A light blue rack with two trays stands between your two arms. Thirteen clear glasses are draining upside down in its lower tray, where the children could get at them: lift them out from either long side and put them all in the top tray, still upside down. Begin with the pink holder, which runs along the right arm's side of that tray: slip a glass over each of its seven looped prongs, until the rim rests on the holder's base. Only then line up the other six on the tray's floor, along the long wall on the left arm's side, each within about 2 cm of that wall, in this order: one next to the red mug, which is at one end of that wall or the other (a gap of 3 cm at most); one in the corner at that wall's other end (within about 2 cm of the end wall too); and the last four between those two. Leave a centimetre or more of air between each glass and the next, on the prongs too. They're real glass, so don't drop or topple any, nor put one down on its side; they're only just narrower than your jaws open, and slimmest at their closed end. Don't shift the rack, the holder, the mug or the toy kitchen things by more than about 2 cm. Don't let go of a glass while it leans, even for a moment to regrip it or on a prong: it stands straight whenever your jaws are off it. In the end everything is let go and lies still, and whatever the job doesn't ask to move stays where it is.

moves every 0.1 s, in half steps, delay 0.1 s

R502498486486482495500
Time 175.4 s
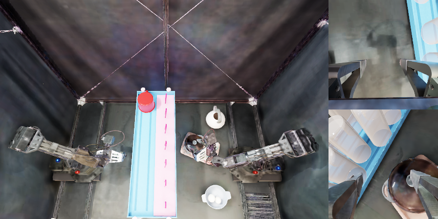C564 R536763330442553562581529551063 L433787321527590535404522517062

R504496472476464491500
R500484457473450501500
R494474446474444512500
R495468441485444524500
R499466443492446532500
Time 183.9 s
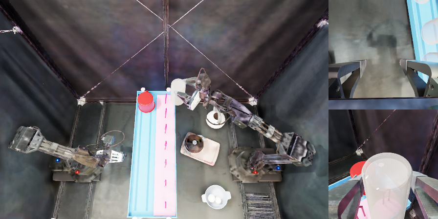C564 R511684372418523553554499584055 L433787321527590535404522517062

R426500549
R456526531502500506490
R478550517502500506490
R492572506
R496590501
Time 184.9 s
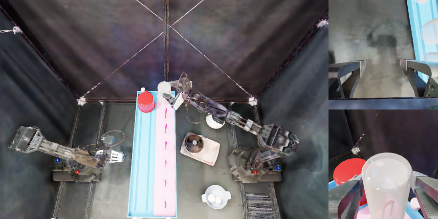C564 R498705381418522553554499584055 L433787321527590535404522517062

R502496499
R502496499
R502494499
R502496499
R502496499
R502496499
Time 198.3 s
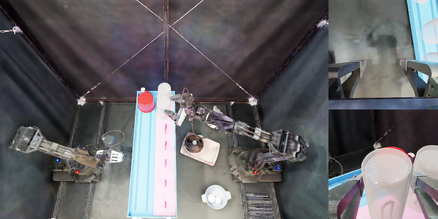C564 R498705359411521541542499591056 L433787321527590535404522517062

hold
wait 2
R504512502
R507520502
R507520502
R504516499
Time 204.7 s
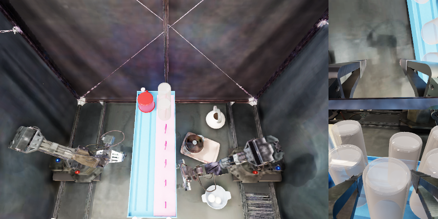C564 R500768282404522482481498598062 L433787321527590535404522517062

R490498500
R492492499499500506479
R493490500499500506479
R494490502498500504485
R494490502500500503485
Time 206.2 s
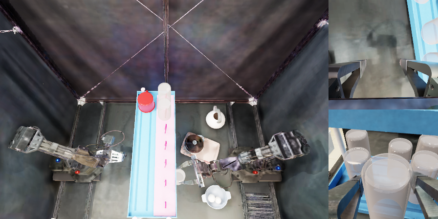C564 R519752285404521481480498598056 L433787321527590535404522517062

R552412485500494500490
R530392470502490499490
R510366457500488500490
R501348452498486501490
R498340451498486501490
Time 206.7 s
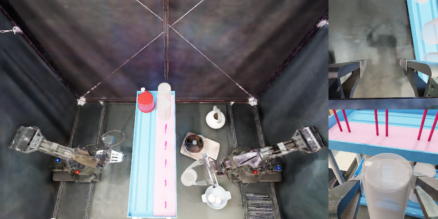C564 R526732280406522475474498597056 L433787321527590535404522517062

R498338451500486503490
R498336448500486503490
R498338448500486503490
R483358448498488501490
R467378447498490501490
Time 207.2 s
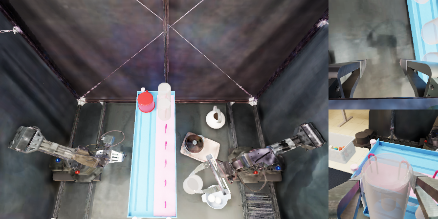C564 R526695268409521465463497593056 L433787321527590535404522517062

R437412445500494500490
R415436442500494500490
R395464442
R387480445
R405498455
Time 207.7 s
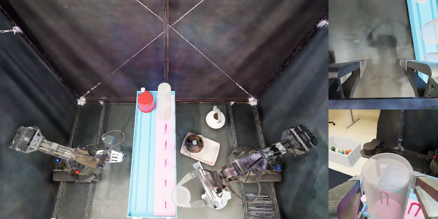C564 R510684258411523461460497592056 L433787321527590535404522517062

R425504464
R456530478
R476556485
R492578493
R498592494
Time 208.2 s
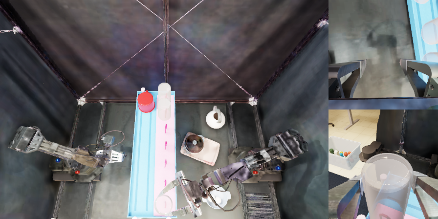C564 R497692252410522461460498592056 L433787321527590535404522517062

R502574496
R503554498
R503528498
R502512496
R500502497
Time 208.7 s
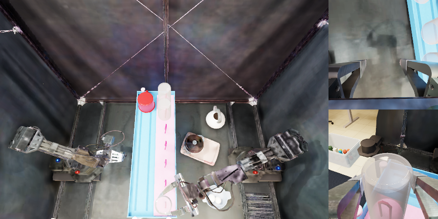C564 R497705252410522461460497592056 L433787321527590535404522517062

hold
hold
hold
hold
hold
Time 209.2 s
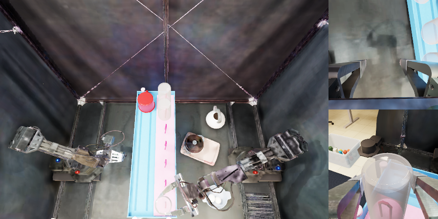C564 R497705252410521461460498592056 L433787321527590535404522517062

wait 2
R499508498
R500516497
R499518496
R500516497
R500512500
R498512501
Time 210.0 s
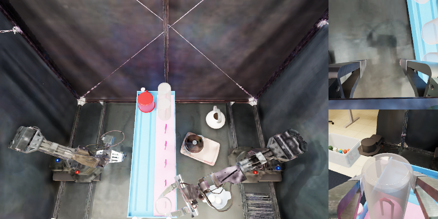C564 R497707251410521461460497591056 L433787321527590535404522517062

R498508501
hold
hold
hold
hold
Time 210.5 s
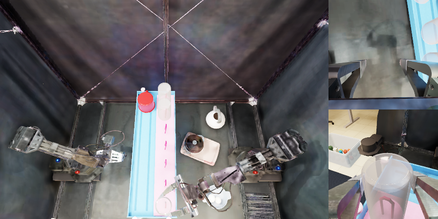C564 R497708251410521461460498592056 L433787321527590535404522517062

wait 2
R500502500500500500514
R500502500500500500507
R498502501500500500506
hold
R498484501
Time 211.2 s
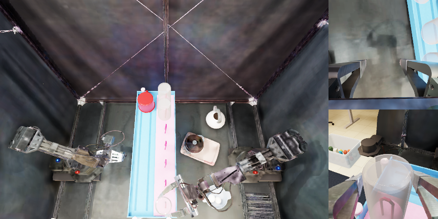C564 R497708251410521461460497591062 L433787321527590535404522517062

R498466504
R505448506
R510440510
R539442521496502508500
R564452531493502513500
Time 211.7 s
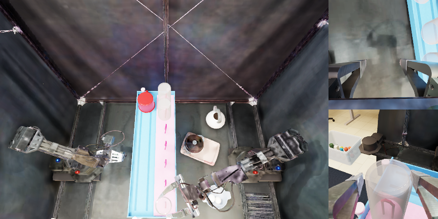C564 R499703252411522461459498591062 L433787321527590535404522517062

R592468545492500516500
R610484552492500516500
R600508552492502516500
R583532550491504514500
R550576540493504513500
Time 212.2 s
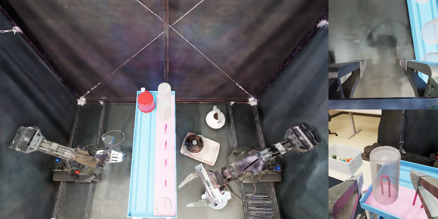C564 R518700261409510460460498592062 L433787321527590535404522517062

R528610534494506512500
R512630531495506514500
R507634532494508515500
R500632530494508515500
R498624527494508515500
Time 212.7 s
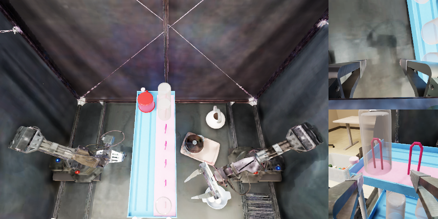C564 R524724267407497464464498593062 L433787321527590535404522517062

R491622524495508514500
R487620523496506511500
R465624514498506507500
R448626505498504504500
R434602493
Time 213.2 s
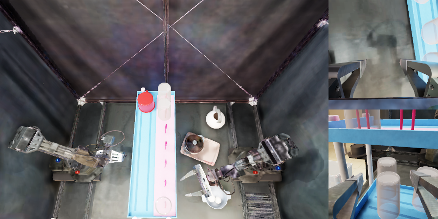C564 R519751270406488468468498595062 L433787321527590535404522517062

R428576485
R440548488
R456532491
R475514497
R487504503
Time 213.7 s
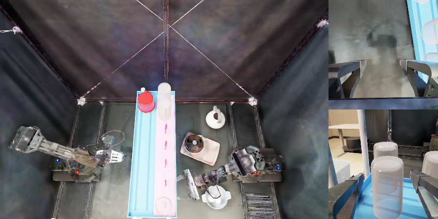C564 R507765267406487468468498595062 L433787321527590535404522517062

R494498505
R496496505
R496496505
R496496505
R496496505
R497498502
hold
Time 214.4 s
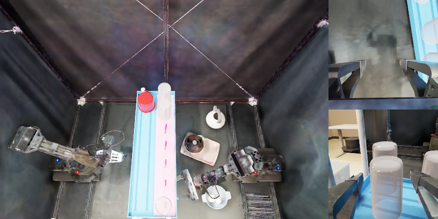C564 R506765267406487469469498595062 L433787321527590535404522517062

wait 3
R481504495
R464510490498500501500
R445516484
R437518480
R439514479
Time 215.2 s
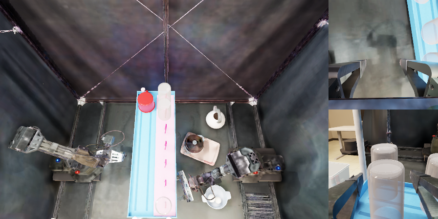C564 R498767265406486469469499595062 L433787321527590535404522517062

R447514480
R467520487
R485532494
R496526498
R499510498
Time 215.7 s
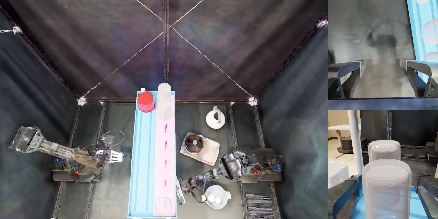C564 R491771262406487469469499595062 L433787321527590535404522517062

R499502498500500500479
R499500498500500500479
R500500500500500500487
R500500500500500500486
R500478500500500500486
R500456500
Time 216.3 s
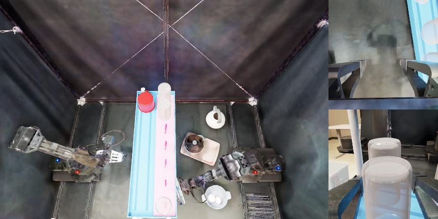C564 R491771262406487469469499595055 L433787321527590535404522517062

R507434502
R516414505
R549424518
R578440526
R615450538
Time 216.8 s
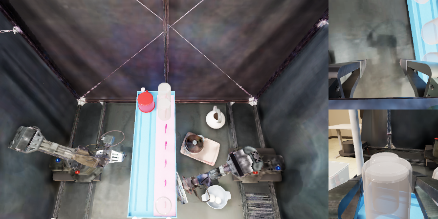C564 R497761264406489469469499595055 L433787321527590535404522517062

R638448543
R636448542
R622448540
R589436530
R561420524500502503490
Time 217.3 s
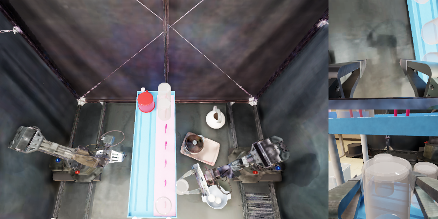C564 R522749273406487469469499595055 L433787321527590535404522517062

R533390520
R517366515501504502490
R504348515
R497336512501504502490
R497332512501506502490
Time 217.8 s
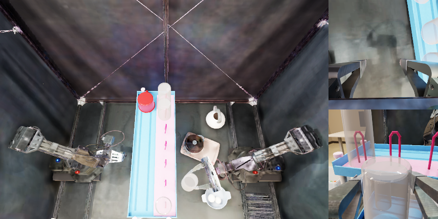C564 R527721276405486471471499596054 L433787321527590535404522517062

R497332512
R490344507
R482358509501504502490
R456394501
R433420491500504503490
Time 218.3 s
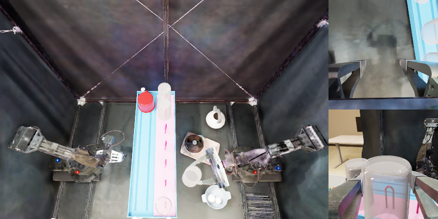C564 R525692278405487473473499596054 L433787321527590535404522517062

R398456482
R378476475
R386498476501502502490
R404506480
R439532486
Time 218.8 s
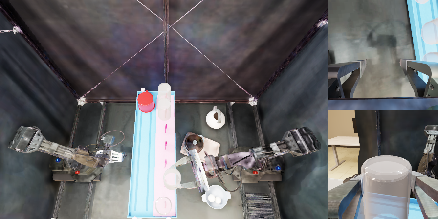C564 R504686274404488475475499597054 L433787321527590535404522517062

R464554492
R485576497
R495598496
R499584498
R499562498
